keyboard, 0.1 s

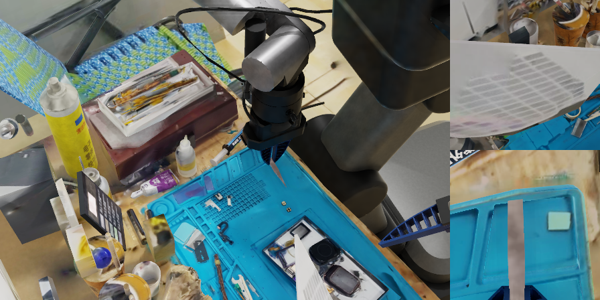R 93 966 690, 0 100 1, 92 0 40, 8. L 197 630 277, -82 57 -2, -2 1 100, 102. Camera 984, 0 80 59, 100 0 0

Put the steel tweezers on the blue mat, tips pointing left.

R> z22
